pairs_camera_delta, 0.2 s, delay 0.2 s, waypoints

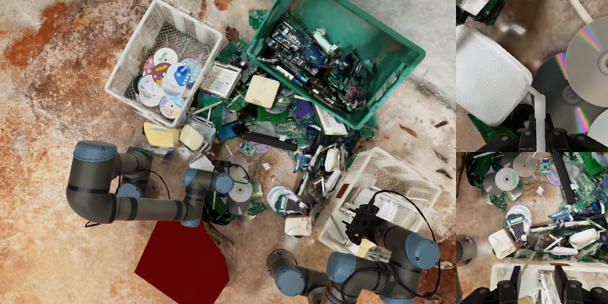R 418 224 1017, -19 -8 98, 50 -87 3, 44. L -56 131 1421, -13 2 99, 98 13 13, 12. Camera 1482, -1 -4 -100

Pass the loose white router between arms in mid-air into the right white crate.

R: position x=+0 y=+0 z=+0 | L: position x=+56 y=+12 z=-86 rotation rx=-2.3 ry=+0.6 rz=-13.4 grip=-12
